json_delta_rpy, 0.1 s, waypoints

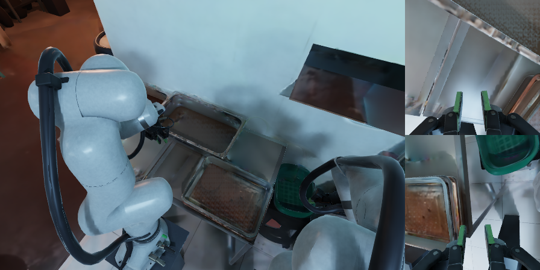R 368 -276 246, 13 37 -92, -3 -93 -37, 30. L 384 451 171, 10 -21 -97, 46 -86 24, 30. Camera -90 -27 1066, 53 28 -80, 46 -89 0

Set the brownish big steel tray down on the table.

{"right": {"position": {"x": 0.8, "y": -0.8, "z": 5.5}, "rotation": {"roll": 0.6, "pitch": -0.2, "yaw": 0.6}}, "left": {"position": {"x": 8.0, "y": 32.5, "z": -7.8}, "rotation": {"roll": -0.2, "pitch": 0.0, "yaw": 2.1}, "grip": 0.39}}
